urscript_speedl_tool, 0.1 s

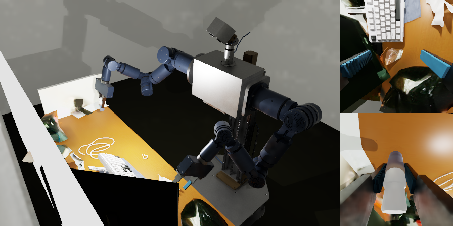R -454 1039 1613, -24 95 -19, 64 1 -76, 30. L 39 978 862, -60 78 -18, 65 60 47, 92. Base. Head -22 52. Camera 1141, 0 56 83, 100 0 0

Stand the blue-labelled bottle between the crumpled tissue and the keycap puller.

speedl(in_tool([-0.020, 0.251, 0.011, -0.17, -0.01, -0.49]), a=5) # right
rq_move(204) # right
speedl(in_tool([0.000, 0.000, 0.000, 0.00, 0.00, 0.00]), a=5) # left
rq_move(1) # left
set_base([0.000, 0.000, 0.00])
set_head([0.00, 0.00])
